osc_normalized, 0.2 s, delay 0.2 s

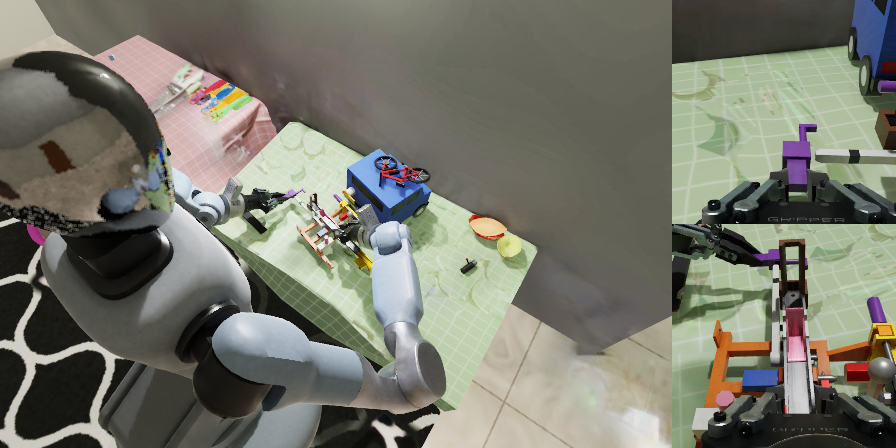R 485 51 68, 9 72 -69, 98 -17 -5, 24. L 470 265 58, 84 -13 -52, -16 -99 -1, 15. Camera -15 -393 1122, 41 36 -84, 67 -75 0

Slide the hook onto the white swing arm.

[0.000, 0.000, 0.000, 0.000, 0.000, 0.000, 1.00, -0.005, -0.017, 0.003, 0.000, 0.000, 0.000, 1.00]
